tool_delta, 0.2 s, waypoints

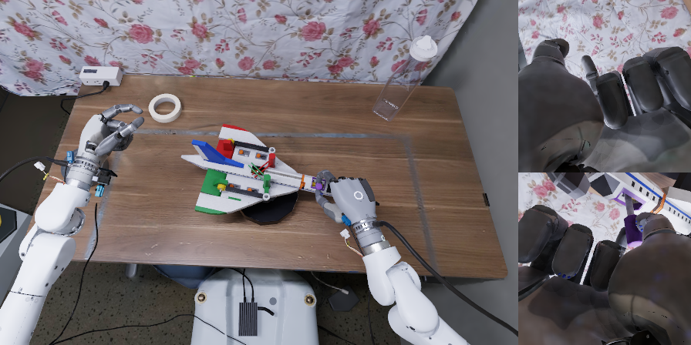R 163 739 313, -38 77 52, -18 49 -85, 12, tips -34 -157 229, -33 -178 232, -13 -144 135, 8 -147 132, 28 -154 129. L -274 598 432, 94 -2 33, -32 25 91, 20, tips -58 150 224, -58 179 224, -25 147 126, -5 154 128, 13 161 121. Camera 947, 1 90 43, 100 -1 0

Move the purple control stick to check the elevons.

R500504500505500497488t500500500i500500500r500500500 L500500500500500500502t500501500i500499500
